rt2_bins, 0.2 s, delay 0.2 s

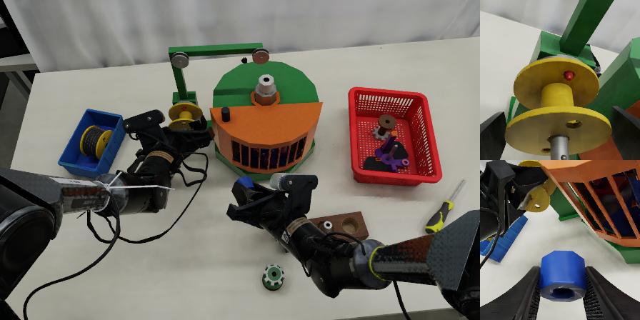R 284 6 118, 74 56 -38, 26 -75 -60, 30. L 430 131 115, 88 -17 -44, 3 -91 41, 76. Camera -6 8 716, 51 1 -86, -1 -100 -2

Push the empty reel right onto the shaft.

0 128 128 128 128 128 128 207 128 128 128 128 128 128 31
